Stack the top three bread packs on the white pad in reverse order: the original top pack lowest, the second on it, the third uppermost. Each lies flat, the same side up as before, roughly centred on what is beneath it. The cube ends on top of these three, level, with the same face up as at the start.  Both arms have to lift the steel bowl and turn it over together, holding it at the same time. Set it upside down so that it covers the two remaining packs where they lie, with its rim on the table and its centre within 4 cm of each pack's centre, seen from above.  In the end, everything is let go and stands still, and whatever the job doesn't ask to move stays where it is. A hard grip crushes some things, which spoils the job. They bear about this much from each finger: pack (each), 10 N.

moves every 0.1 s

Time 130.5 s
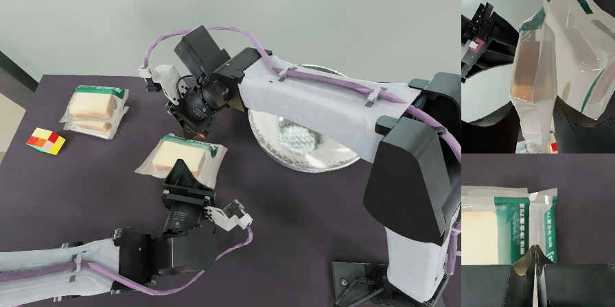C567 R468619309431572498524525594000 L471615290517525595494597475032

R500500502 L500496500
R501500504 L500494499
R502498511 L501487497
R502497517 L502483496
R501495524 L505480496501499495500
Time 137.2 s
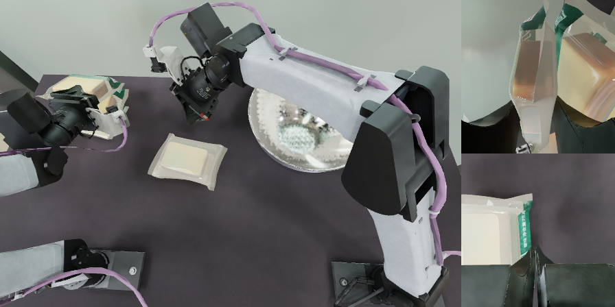C567 R469617319430572498524525594000 L405611337511537592497593463032

L504507496499503500500
L502503498
L501503499
L500502499
L500502499
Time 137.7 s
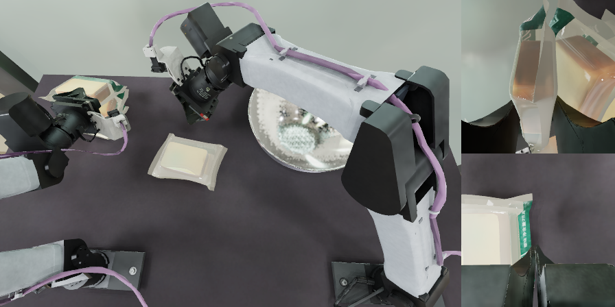C567 R469617319430572498524525594000 L406612337513537592495593464032

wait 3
R504496501499501500500 L500501500499500499506
R509492503499502501500 L500500500
R515484507499504504500 L500499500499500499514
R522477510499505506500 L500498501
R527470508499505508500 L500495501500499500506
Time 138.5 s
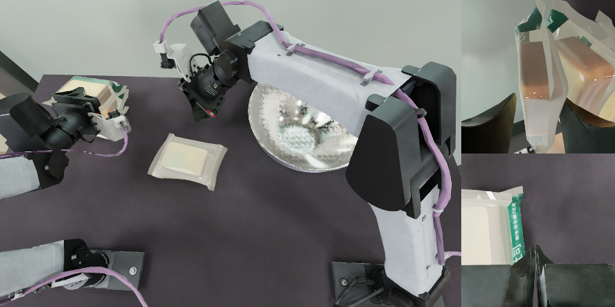C567 R474618322431572499528528592000 L406614336513539591495592462045

R528461505499505510500 L499492501
R527456503499504511505 L498492498
R528457501498503512505 L498490494
R529462500497503511506 L497491489
R530466499497502511506 L497494486
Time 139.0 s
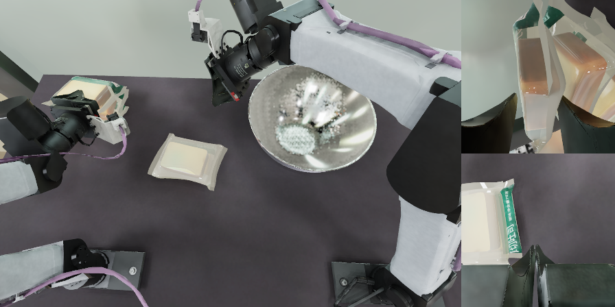C567 R486608328424565504533533589001 L405614333513539591496592461043

R530467499497502510508 L497496484
R531468498497502510507 L498496483
R532469497498501509510 L498496482
R532471496498501509507 L499495482
R532473496499501508509 L499493480502502501506
